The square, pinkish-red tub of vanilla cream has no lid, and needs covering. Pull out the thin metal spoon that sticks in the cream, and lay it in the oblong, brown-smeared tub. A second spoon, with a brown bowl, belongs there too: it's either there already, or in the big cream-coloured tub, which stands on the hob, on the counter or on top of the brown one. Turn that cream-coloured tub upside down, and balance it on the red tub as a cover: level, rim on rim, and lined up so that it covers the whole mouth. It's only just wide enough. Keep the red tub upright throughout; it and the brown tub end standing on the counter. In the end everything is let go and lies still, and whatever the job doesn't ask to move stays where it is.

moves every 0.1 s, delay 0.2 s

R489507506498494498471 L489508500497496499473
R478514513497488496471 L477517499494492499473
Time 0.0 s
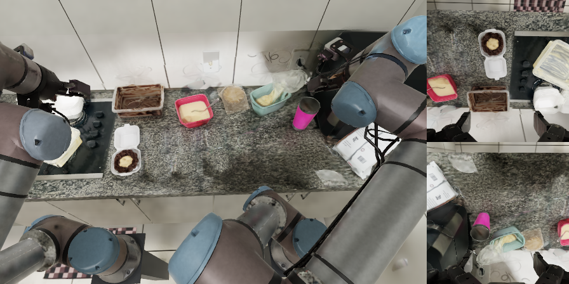C558 R583629375499588548400500497087 L400628369499588548400502495088

R460527524494478492471 L458532499489485497473
R444538533491469489490 L442544498485480496490
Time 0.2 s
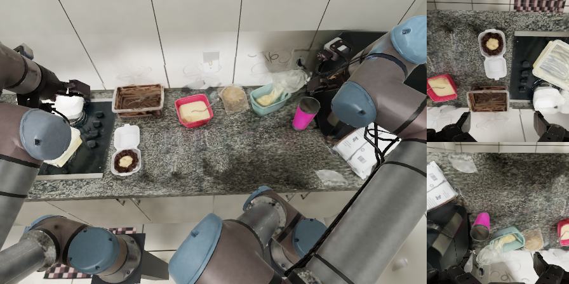C558 R583629375499588548400501496087 L400629369499588547400502494088

R432546540490462486486 L428554497482475495483
R423552545489457485500 L420561496480472493500
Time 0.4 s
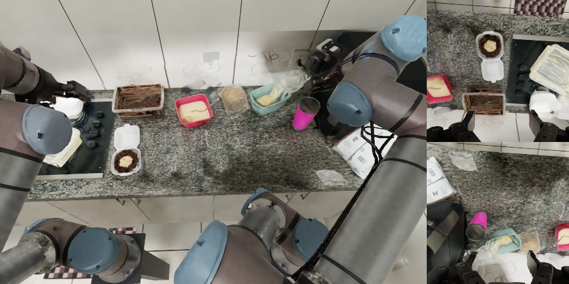C558 R580631376498588547400502491073 L397631369498589545400503491077

R418555547489454484500 L415564496479469492500
R415556549489452483500 L413566495478468491500
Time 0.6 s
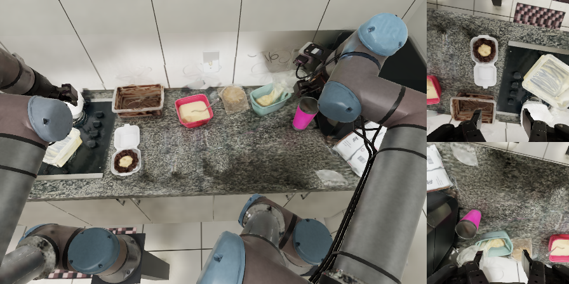C558 R571637382496591541404508473058 L387638369495593537402504479061

R414557549490451482500 L411565496479467489500
R414555550491451482500 L411566496479466488500
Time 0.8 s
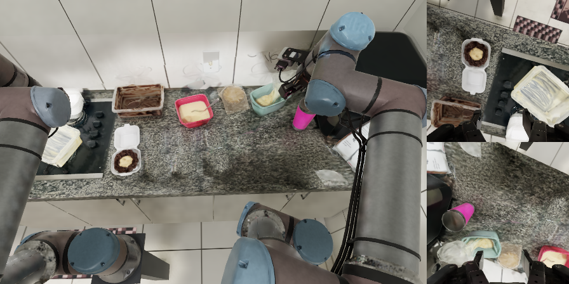C558 R562644387494593536411512455058 L377646368494596528406504467060

R414556550491450482500 L411566496480466487500
R414556550491450482500 L411566496480465486500
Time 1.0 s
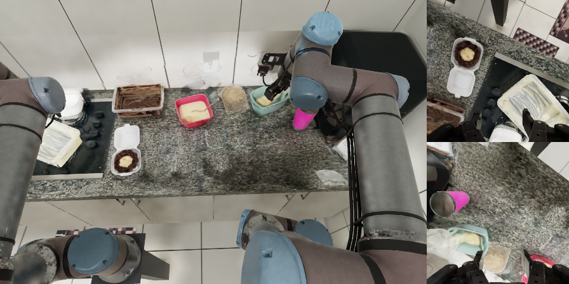C558 R554649392494595532420515442058 L370652368495598521410504457060

R414556550492450482500 L411566496481465485500
R413556550492449482500 L411566496482465484500
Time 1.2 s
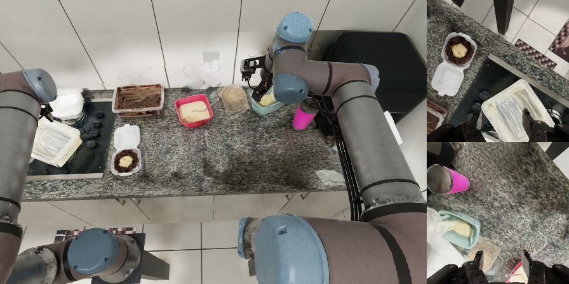C558 R541657399496596526439518423058 L356662367499600510419505441060

R413557550493449481500 L415564496483466484500
R414557550493449481500 L418562496484467484500
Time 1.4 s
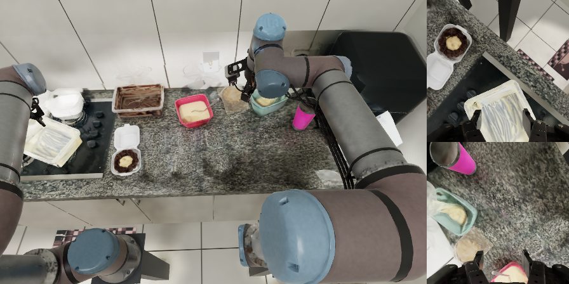C558 R534662403497597523453519414058 L348667367502600504426504433060

R417555549494450482500 L431553497487472487500
R420553547495452482500 L443544498490476489500
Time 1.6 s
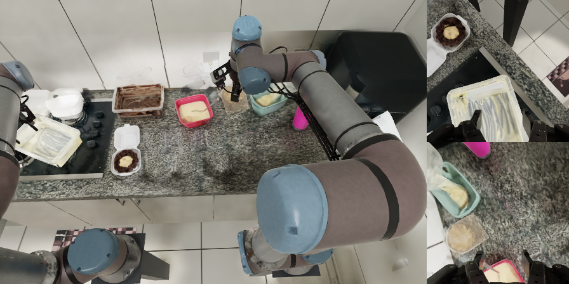C558 R523669409500598520474519405058 L338675366509600497437504422060

R432545540496459485500 L461530498493484492500
R443537533497466487500 L476518499496490495500
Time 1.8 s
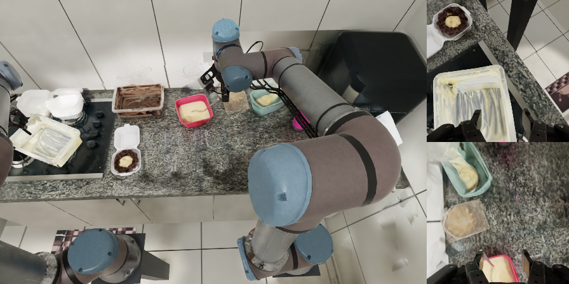C558 R513676415504598518496518402058 L328683365516598492448502414060

R461526523498477491500 L487510499498494497500
R475516514498486495500 L493504500499497499500
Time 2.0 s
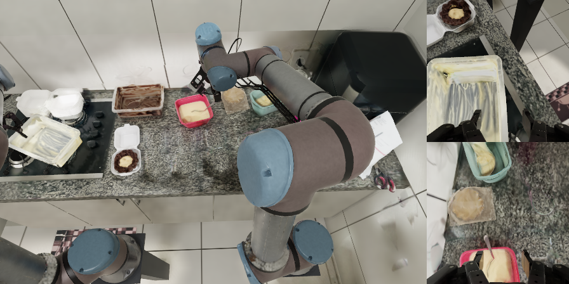C558 R502683421509598517521515403058 L321688365522597490458501409060

R486509508499492497500 L497502500
R493504504499496499500
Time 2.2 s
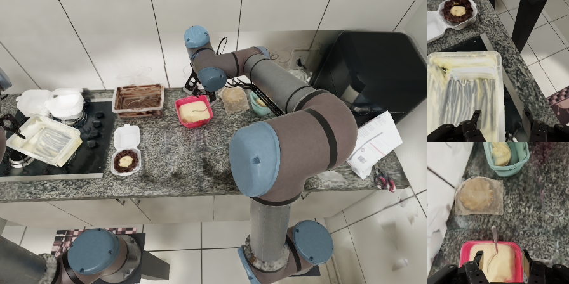C558 R497686424511598517532513406058 L319690365524597490460500408060

R497502502
R498501501
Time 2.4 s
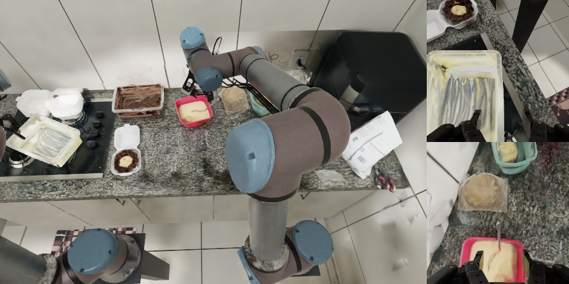C558 R495688425512598517535512407058 L319690365524596490461500408060

hold
hold
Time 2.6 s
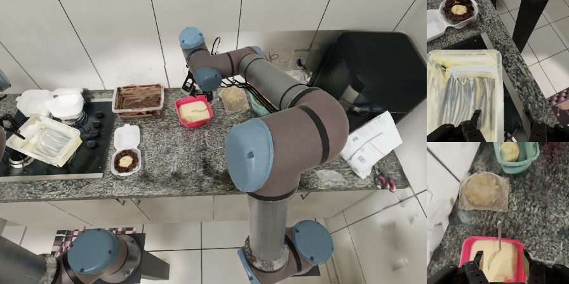C558 R494688425512598517537511408058 L319690365524596490461500408060

hold
hold
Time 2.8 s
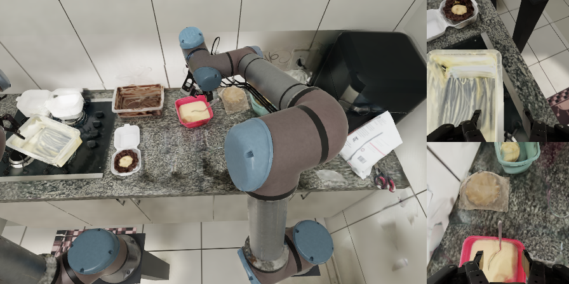C558 R494688426512598517537511408058 L319690365524596490461500408060

hold
R503504500506499496475 L501510502500500500485
R506509500511497492475 L503519503501500500485
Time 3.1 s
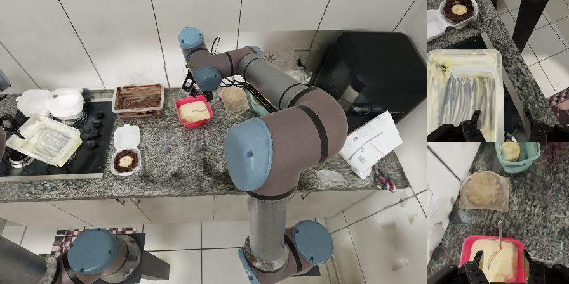C558 R494688426512598516537511408058 L319690365524596490461500408060

R509516500519494486475 L505530502501500499485
R512519500524492482490 L508537501
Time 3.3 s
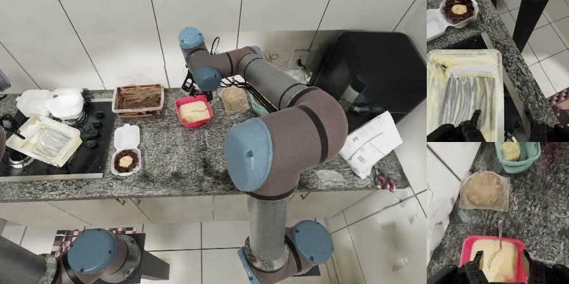C558 R494688426512598517537511408058 L319690365524597490461500408060

R513523500528490479490 L509539500500500499494
R514524500530490477500 L510538498
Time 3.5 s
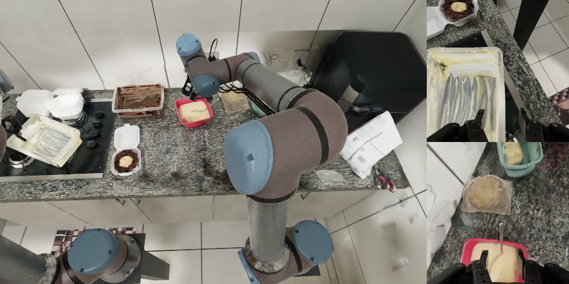C558 R495691426517596524540516410039 L319693365524597490461500408048

R516529506525492481500 L509533498
R518534511519494485500 L508528497
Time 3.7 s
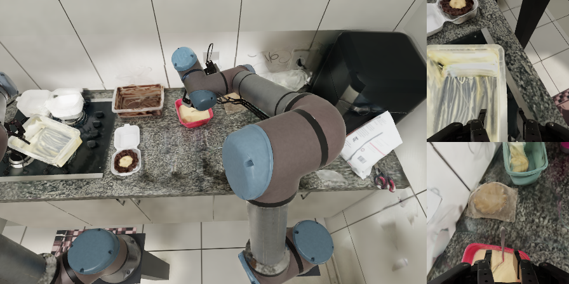C558 R496693426523590536545523414033 L320698365524597491461501408045

R518535516512496490500 L505520498
R518536519507498494500 L504513498
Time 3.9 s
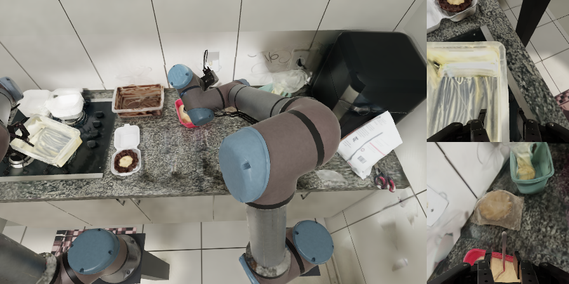C558 R498696427529583547551529419034 L321702365524597491461501408045

R515531518504499497500 L502508499
R514526516 L502505499
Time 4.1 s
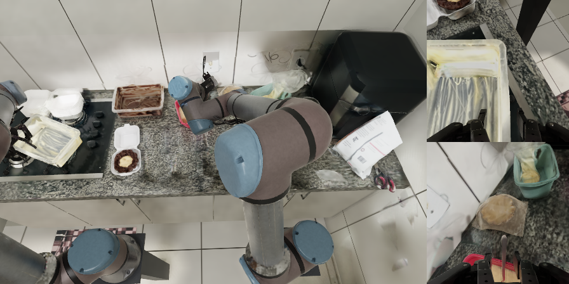C558 R500701429531579553554531422034 L322704365524597490461501408045

R510518511501500499466 L501503499500500500460
R507512507500500499466 L501502499500500500460
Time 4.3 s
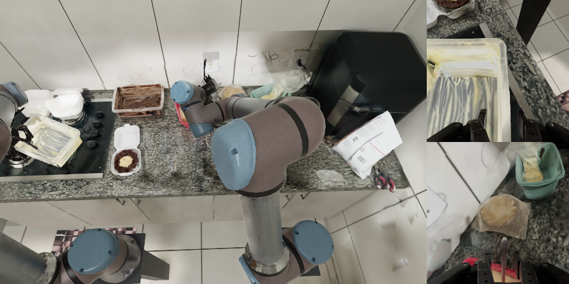C558 R501704431532577555555532423034 L322705365524597490461501408045

R505507504500500500466 L501502500500500500460
R503504502
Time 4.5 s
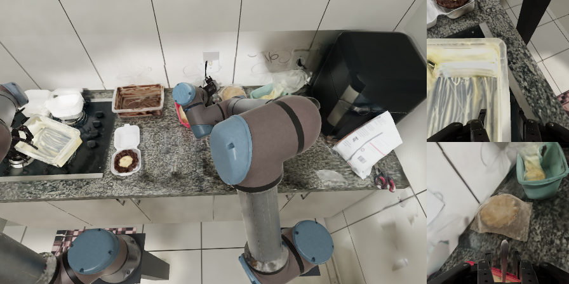C558 R502706433532577555555532423034 L322706365524597490461501408045

R503502501500500500480 L501500500500500500466
R502501500500500500490 L500500500500500500481
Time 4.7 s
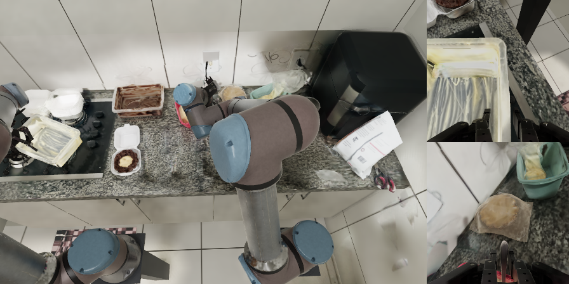C558 R503708433533577555555532423019 L322706365524597490461501408035

R502501500500500500490 L500500500500500500487
R502501500500500500490 L500500500500500500487
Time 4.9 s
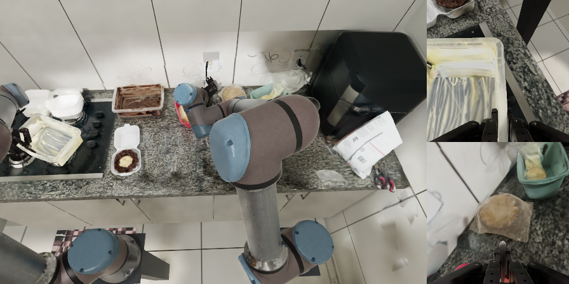C558 R503708434532577555555532423010 L322706365524597491461501408013

L500500500500500500487
hold
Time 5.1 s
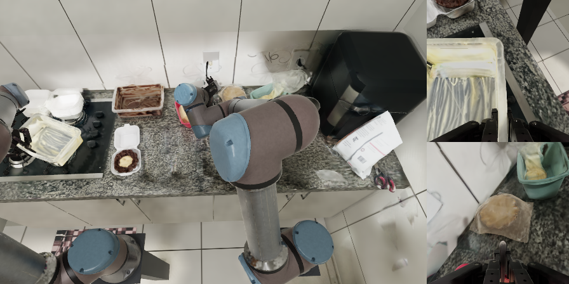C558 R503708434532577555555532423010 L322706365524597491461501408013

hold
hold
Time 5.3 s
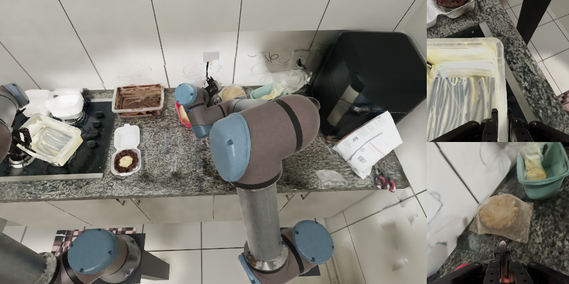C558 R503708434532577555555532423010 L322706365524597491461501408013

hold
R505492501 L500489500
R510483503 L500479500
R515473504 L500459500
R517463506 L499440500
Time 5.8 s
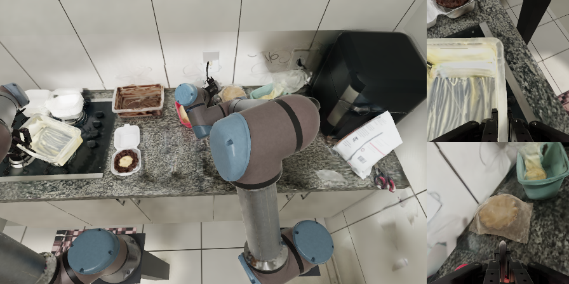C558 R504708434532577555555532423010 L322706365524597491461501408013

R514448505 L500420501
R510435504 L501406500
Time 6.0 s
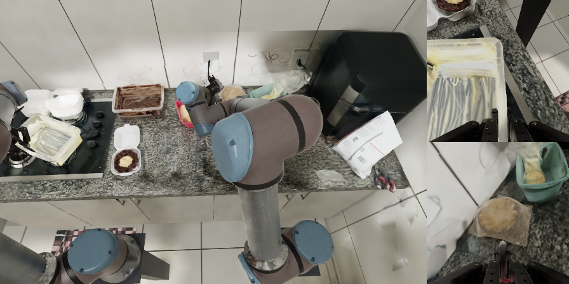C558 R506706434533577555555532423010 L322702365525596490461501408013

R481440508497501506490 L526417495498504504490
R454450512494502513490 L551433491496508507490
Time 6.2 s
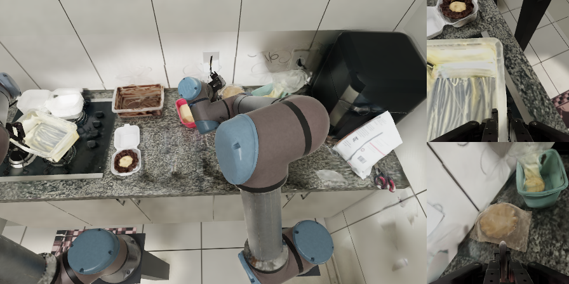C558 R508701435533577555555531423010 L322694365525596490461501408013

R427471516489505519490 L575456486494512511490
R407488518486506524490 L591473482494515513490
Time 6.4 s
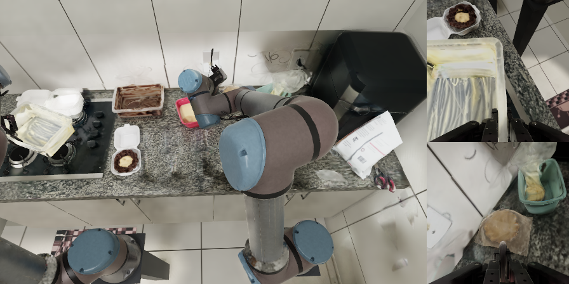C558 R507694435532578554555531422010 L324683365524597489460500408013

R396503519484508526490 L600487480495517515490
R390513519482510526490 L604495479496517516490
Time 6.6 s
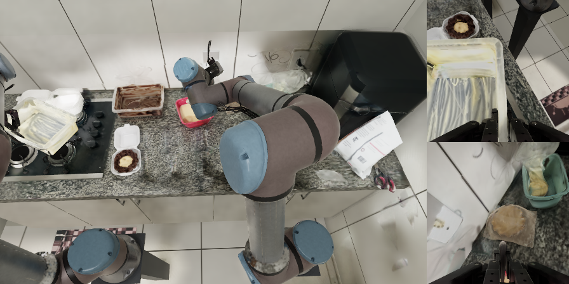C558 R500689437527582550551532420010 L333677364520597486456496410013

R388518519480511525490 L605500479498518517490
R387522519479513525490 L606502479500518517490
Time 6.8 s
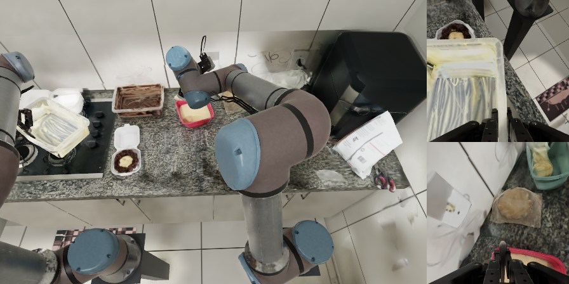C558 R488690439519588544545532417010 L345675362513598482451491414013

R387524519477514523490 L606504479503518517490
R387525519476515522490 L606505480505518517490
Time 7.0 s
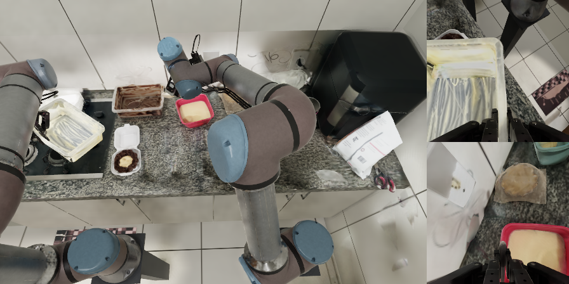C558 R474692442511593535538529412010 L358675360505598480445486418013

R391525518476516520490 L606506480507517516490
R395524517476516518490 L606507480509517515490
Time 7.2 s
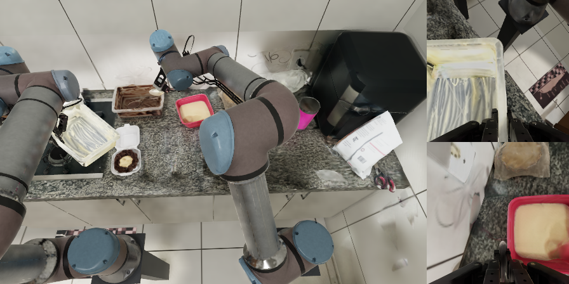C558 R461695444504597526531524408010 L371675358496598480440482422013

R411521514479514515490 L602508481510517513490
R427517511482512512490 L598508482511516511490
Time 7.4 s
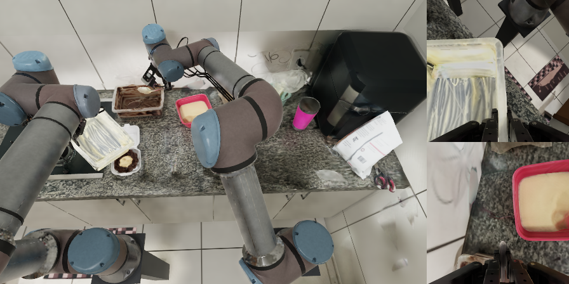C558 R451698446499598518525518405010 L381676356490598482437480425013

R450511506488508508490 L583507485511514509490
R469507503493505505490 L568505487509511507490
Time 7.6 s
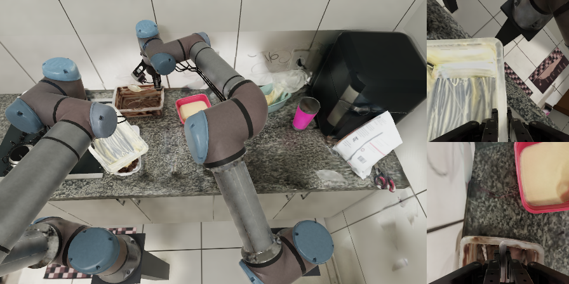C558 R436701448491599506516508402010 L397677354481597488432478430013

R482503501496503502490 L546503491507508504490
R491501500 L528501494504505503490
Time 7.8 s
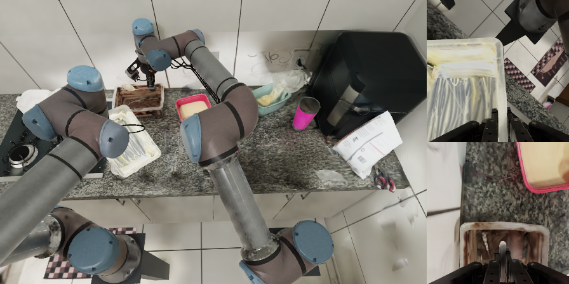C558 R429703449488599501512502401010 L408678352477597493429478433013

R495499500 L515500497503503501490
R496498500 L507500499
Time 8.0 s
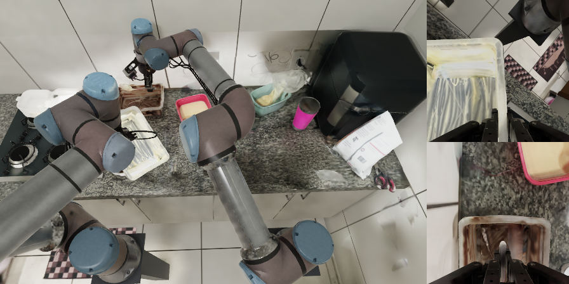C558 R427704449487599499510500401010 L413679351475597497427479435013

R497498500 L503499500
R498498500
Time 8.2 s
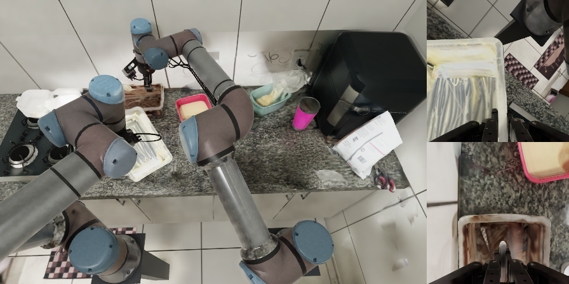C558 R426704449487599498510500400010 L417679351474596499426479436013

hold
hold
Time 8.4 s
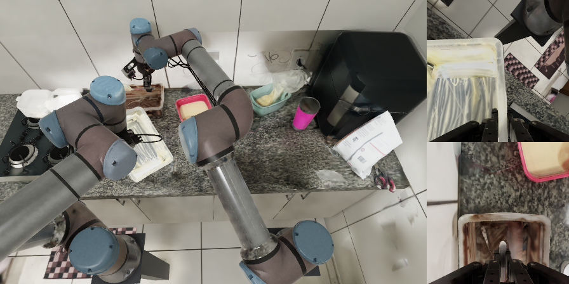C558 R426704449487599498510499400010 L417679350474596499426479436013

hold
hold
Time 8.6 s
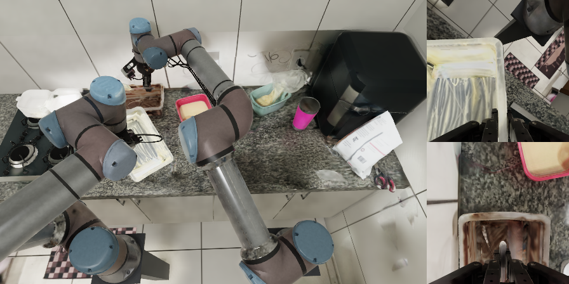C558 R426704449487599498510500400010 L417679350474596500426479437013

hold
R501514500500500498490
R502527500501500496490
R501544500501500494490
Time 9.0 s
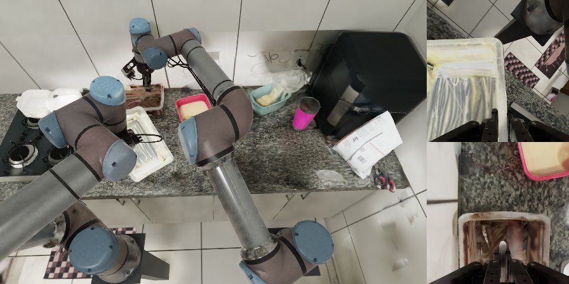C558 R426704449487599498510500400010 L417679351474596500426480436013

R501559499501500492490
R501559499500500492490
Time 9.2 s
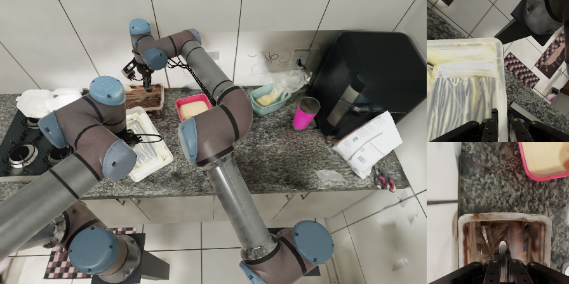C558 R426706449488599499510500400010 L417679351474596500426480436013

R501556499500500492490
R501546500500500494490
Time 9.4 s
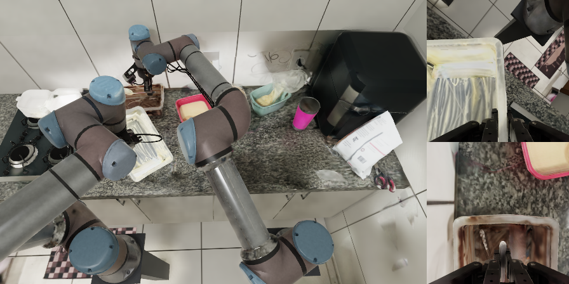C558 R426710449490599499510500400010 L417679351474596500426480436013

R501537500500500496490
R500525500
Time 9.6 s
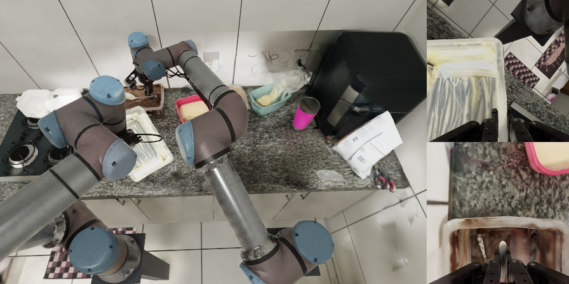C558 R426719449494600499510500400010 L417679351474596500426480436013

R500516500
R500510499
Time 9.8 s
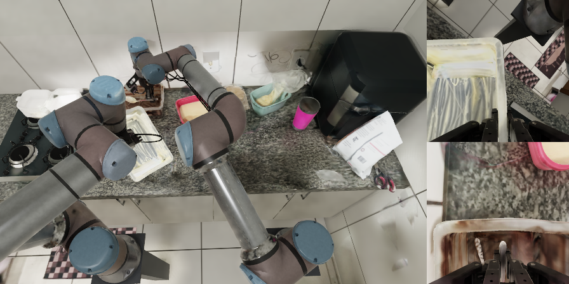C558 R426723449496600499510500400010 L417679351474596500426480436013

R500506500
R500504499
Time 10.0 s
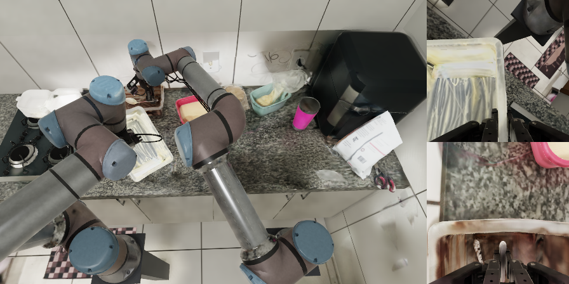C558 R426726449496600500510500400010 L417679351474596500426480436013

R500504499
R500503499
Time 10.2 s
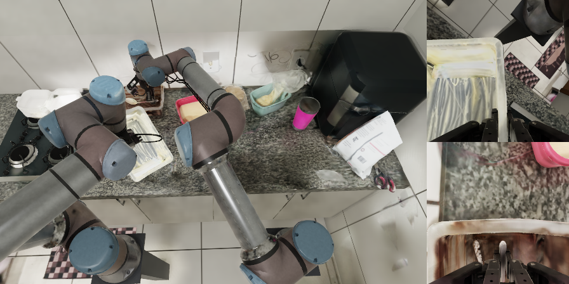C558 R426726449497600500510500400010 L417679351474596500426480436013

hold
hold
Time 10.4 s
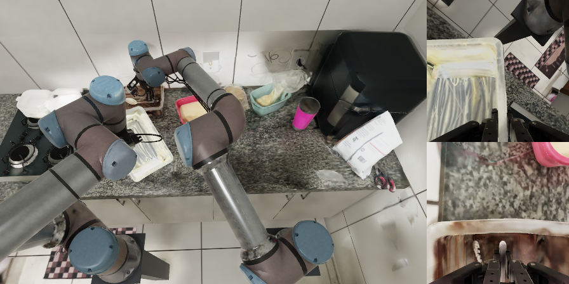C558 R426726449497600500510500400010 L417679351474596500426480436013

hold
hold
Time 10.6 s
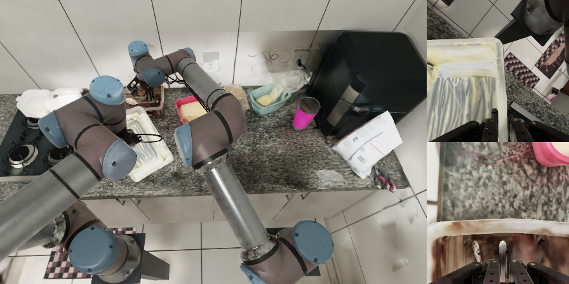C558 R426727449497600500510500400010 L417679351474596500426480436013

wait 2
R500499501500500500514
R500499501500500500510
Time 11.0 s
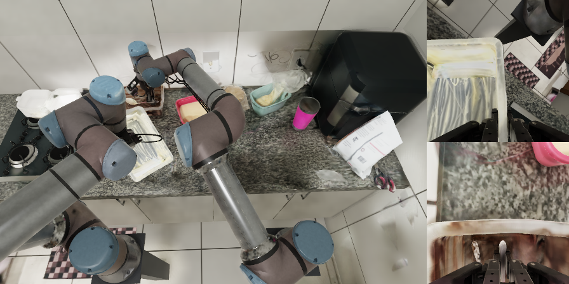C558 R426727449497600499510500400010 L417679351474596500426480436013

R500498501500500500510
R500498501500500500510
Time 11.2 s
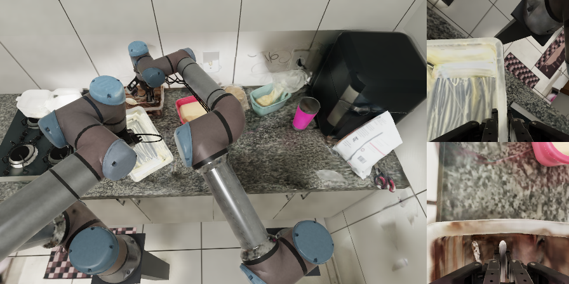C558 R426727449497600499510500400010 L417679351474596500426480436013

R500484501500500502500
R500470500500500504500
